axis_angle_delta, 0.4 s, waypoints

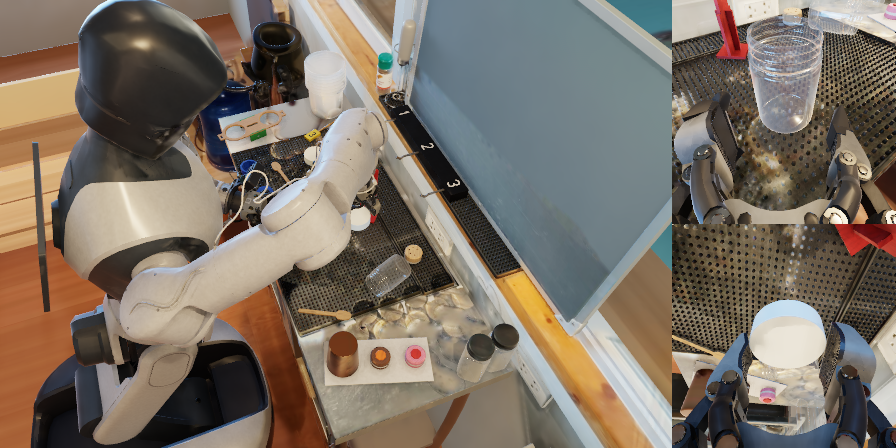R 429 -37 129, 1 0 -100, 98 18 1, 60. L 290 76 56, 82 -56 -10, -57 -82 0, 75. Camera 106 -749 1082, 22 58 -78, 93 -36 0

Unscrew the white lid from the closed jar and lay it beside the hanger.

right position: 1.0 -1.5 -5.5; rotation: -0.13 0.99 -0.08 0.5; gripper: 1.9
left position: -0.1 -0.3 0.4; rotation: -0.82 -0.18 -0.54 0.5; gripper: 7.6
